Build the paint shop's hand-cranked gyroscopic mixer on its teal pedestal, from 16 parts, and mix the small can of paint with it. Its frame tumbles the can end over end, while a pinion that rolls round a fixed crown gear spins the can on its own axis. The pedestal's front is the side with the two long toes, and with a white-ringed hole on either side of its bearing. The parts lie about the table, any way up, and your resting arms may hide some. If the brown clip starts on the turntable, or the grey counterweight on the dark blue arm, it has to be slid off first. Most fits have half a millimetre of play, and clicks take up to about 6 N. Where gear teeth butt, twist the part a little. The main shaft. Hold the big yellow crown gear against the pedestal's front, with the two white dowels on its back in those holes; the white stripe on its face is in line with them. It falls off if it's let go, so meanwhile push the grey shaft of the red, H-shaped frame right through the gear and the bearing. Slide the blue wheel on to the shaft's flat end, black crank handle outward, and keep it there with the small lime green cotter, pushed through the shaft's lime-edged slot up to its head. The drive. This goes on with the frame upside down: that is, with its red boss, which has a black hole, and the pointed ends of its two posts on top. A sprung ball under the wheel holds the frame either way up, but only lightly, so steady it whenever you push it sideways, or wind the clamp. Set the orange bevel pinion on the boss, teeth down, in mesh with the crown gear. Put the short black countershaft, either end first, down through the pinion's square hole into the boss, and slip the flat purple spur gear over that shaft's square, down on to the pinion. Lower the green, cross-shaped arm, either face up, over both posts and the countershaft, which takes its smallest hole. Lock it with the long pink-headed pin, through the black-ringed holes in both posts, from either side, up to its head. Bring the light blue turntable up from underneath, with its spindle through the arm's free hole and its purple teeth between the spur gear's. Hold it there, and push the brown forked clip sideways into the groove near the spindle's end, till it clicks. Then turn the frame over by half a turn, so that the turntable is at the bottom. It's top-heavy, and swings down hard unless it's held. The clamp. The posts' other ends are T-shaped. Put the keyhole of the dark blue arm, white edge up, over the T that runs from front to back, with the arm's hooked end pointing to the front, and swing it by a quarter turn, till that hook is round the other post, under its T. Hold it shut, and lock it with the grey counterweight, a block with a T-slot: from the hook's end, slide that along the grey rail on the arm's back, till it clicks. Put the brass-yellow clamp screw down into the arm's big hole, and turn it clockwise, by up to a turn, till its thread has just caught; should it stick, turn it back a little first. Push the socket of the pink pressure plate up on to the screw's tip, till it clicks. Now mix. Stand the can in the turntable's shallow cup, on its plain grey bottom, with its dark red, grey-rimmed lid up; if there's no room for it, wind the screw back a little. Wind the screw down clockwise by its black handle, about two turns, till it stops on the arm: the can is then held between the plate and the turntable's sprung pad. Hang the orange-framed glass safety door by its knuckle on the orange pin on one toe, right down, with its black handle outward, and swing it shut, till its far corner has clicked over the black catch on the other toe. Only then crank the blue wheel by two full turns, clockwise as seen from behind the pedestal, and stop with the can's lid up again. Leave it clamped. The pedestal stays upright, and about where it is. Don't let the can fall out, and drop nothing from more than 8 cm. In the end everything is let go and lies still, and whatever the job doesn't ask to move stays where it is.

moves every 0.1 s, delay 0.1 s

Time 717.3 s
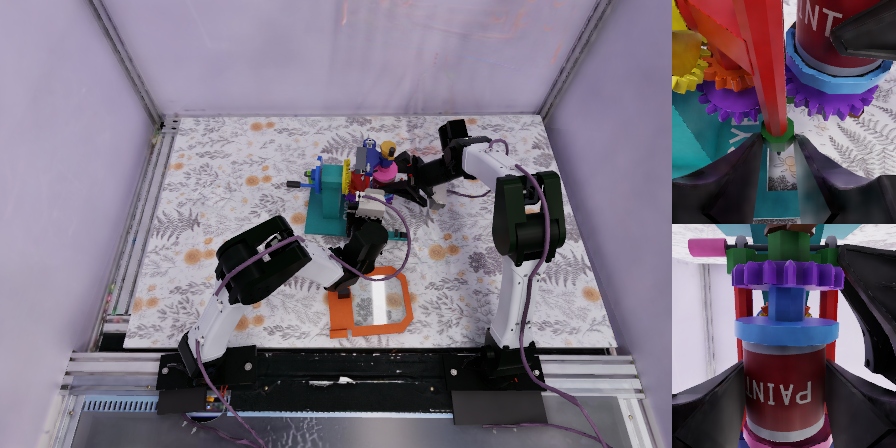C560 R525710402418557505496503400054 L516726394509517598599505490023

R500505499
R500505499
R501505499
R500504499
R501504499
R501504499
R501504499
R501504499
R501504499
R501504500
R501504500
R501503500
R501503500
R501503500
R501503500
R501503500
R501502501501500500490
R501503501
R501504501
R501503501501501500525
R501503501500501500525
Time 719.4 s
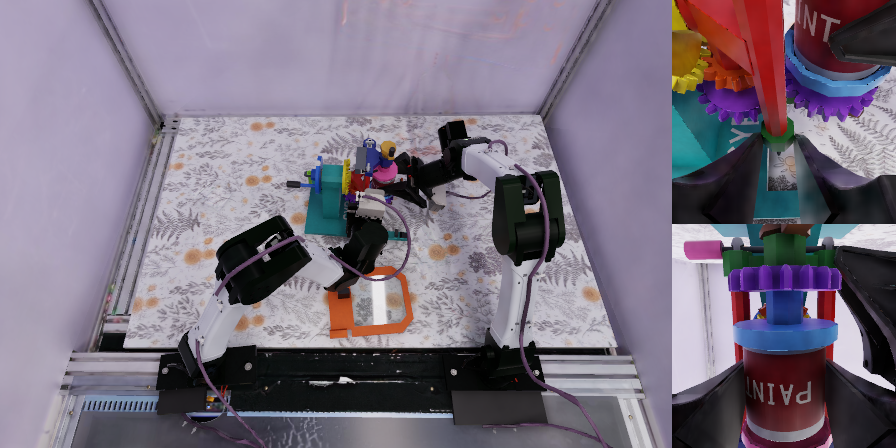C560 R525710402418557505496503400054 L516726394509517598599505490023

R501503501500501499523
R500495503
R499488503503500502500
R499486502504500503500
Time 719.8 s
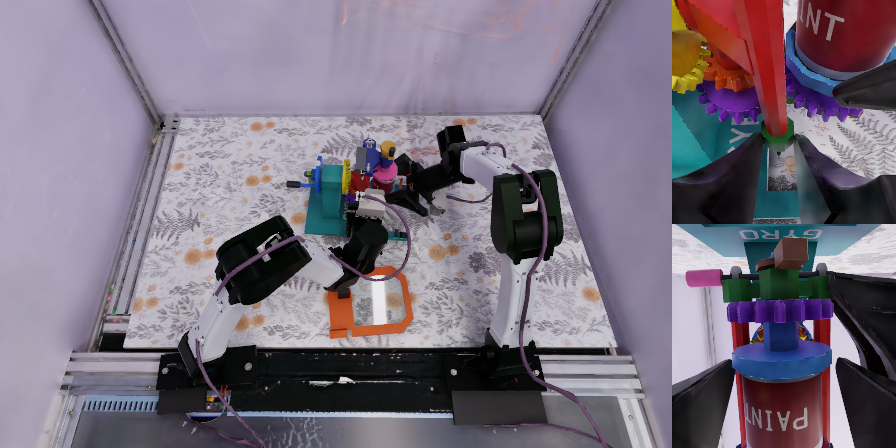C560 R525715401420560504495500400077 L516726394509517598599505490023

R499486502503499503500
R505486503503500503500
R511486503503500503500
R519486501503500503500
R528486500503500503500
R532486498503499502500
R529486496503498502500
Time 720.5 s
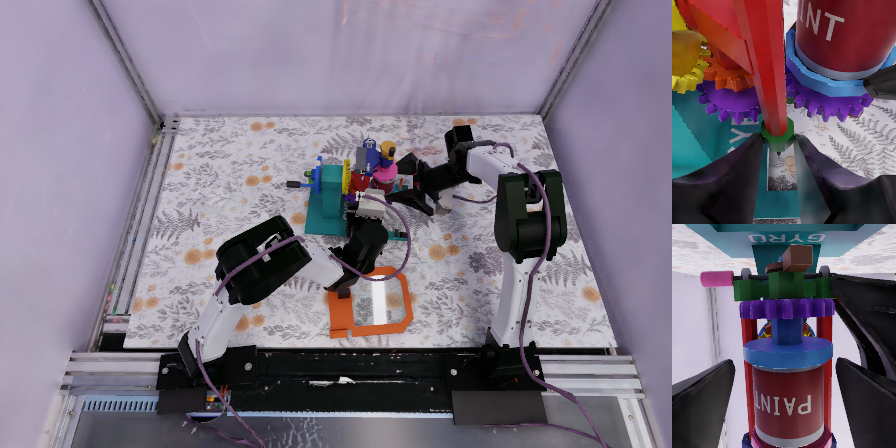C560 R532715402420559507493501400077 L516726394509517598599505490023

R523485495503497502500
R517485495503497503500
R514486495503497503500
R509487496502498503500
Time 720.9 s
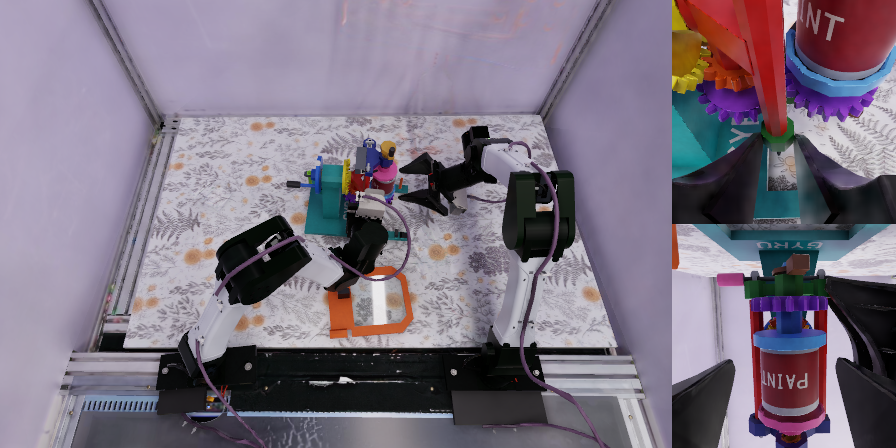C560 R539714401420560507493502400077 L516726394509517598599505490023

R508487498502498503500
R508487499502498503500
R509487499502498503500
R510489499502499503500
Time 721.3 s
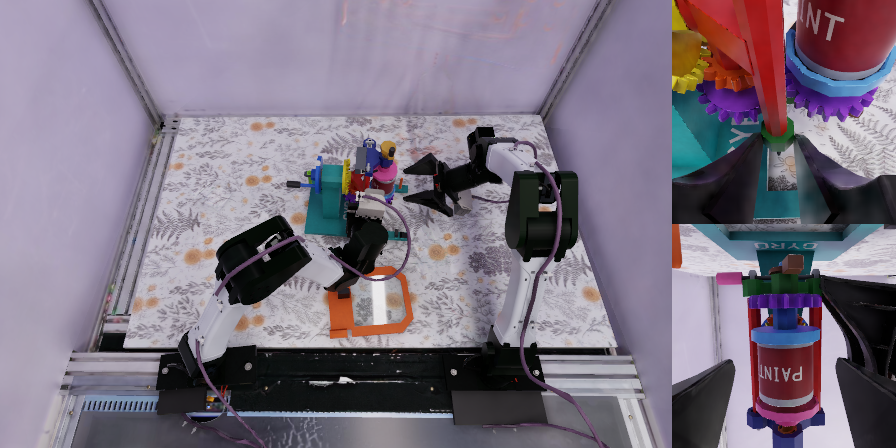C560 R541713401420560506494503400077 L516726394509517598599505490023

R510491499501499503500
R506491499501499503500
R503491499501499503500
R501491499501499503500
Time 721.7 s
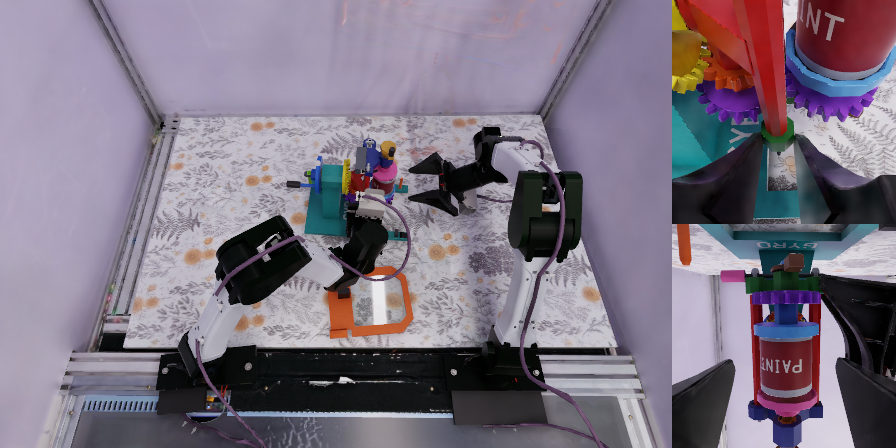C560 R544713400420560507494503400077 L516726394509517598599505490023

R501492500501499503500
R501492500501499503500
R501492500501499503500
R501492500
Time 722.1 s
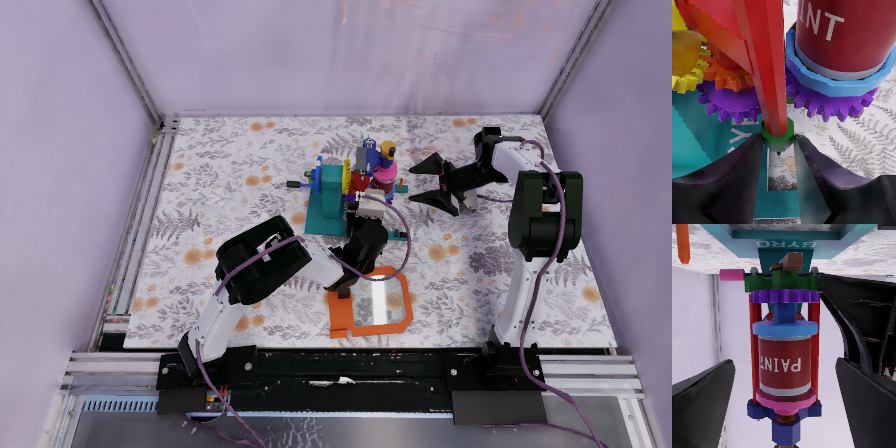C560 R544713400420559506494503400077 L516726394509517598599505490023

R500494500
R500497500
hold
hold
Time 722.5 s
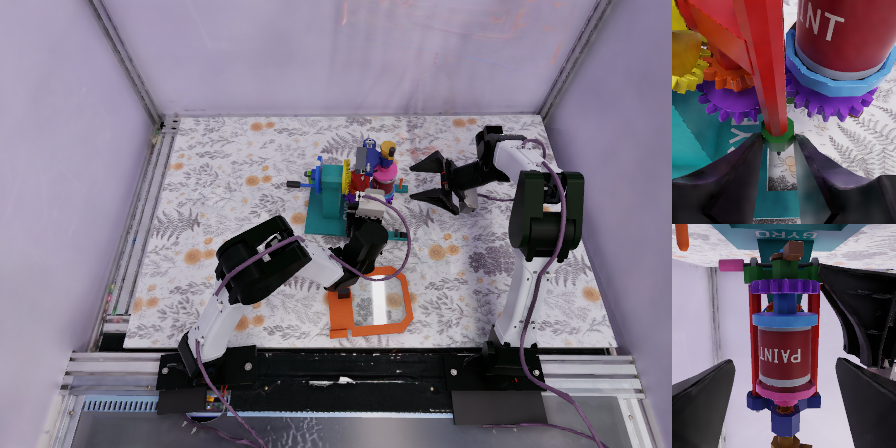C560 R544711400418557506495504400077 L516726394509517598599505490023

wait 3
R498496497503498498500
R496491494507496497500
R495483488513492494500
R494474483519489491500
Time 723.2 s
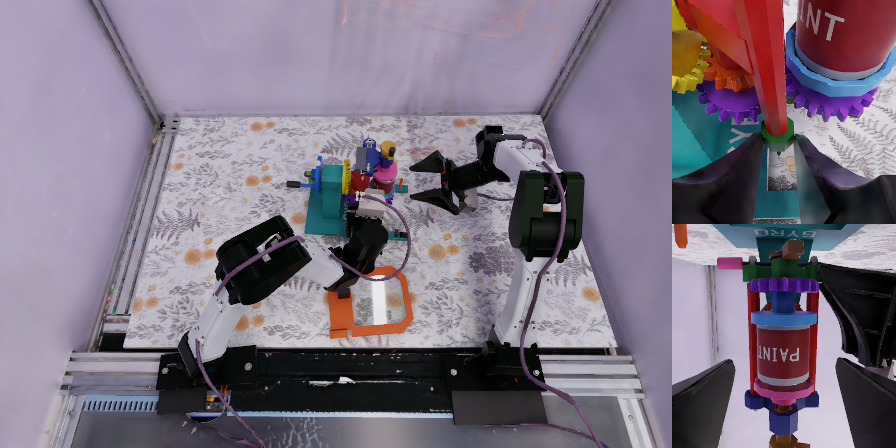C560 R544710400418557506497507400077 L516726394509517598599505490023

R495467479524487488500
R494467475525485486500
R494472473525484485500
R496478472523484484500
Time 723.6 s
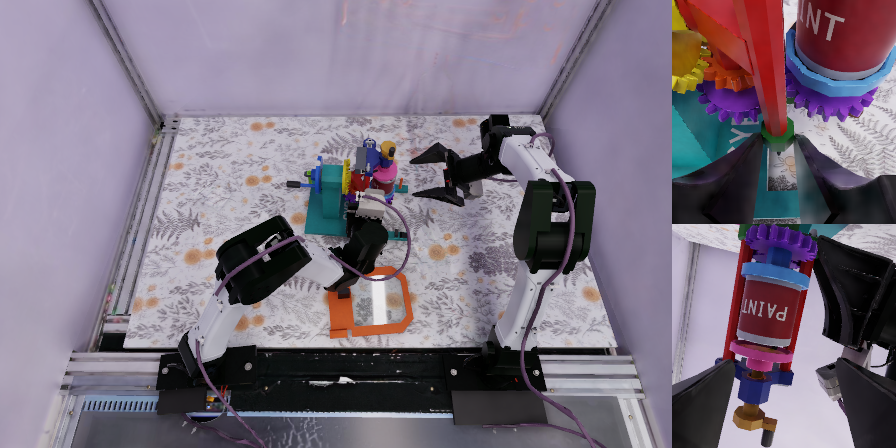C560 R543700396421561511507527404077 L516726394509517598599505490023

R498482472523484484500
R499482472524484484500
R500481471524484484500
R501482471524484483500
